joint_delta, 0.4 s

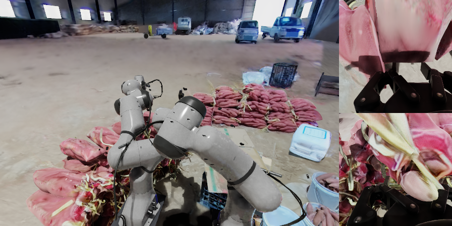R joints 118 45 -65 -141 159 129 68, 402 229 145, 46 74 -49, 73 -63 -28, 88. L joints 34 57 -19 -50 11 96 -24, 680 509 190, -13 -15 -98, -68 74 -2, 62. Camera -520 -73 883, 86 25 -45, 28 -96 0

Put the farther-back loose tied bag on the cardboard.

R493493502502493502500501 L486516516522513509509500
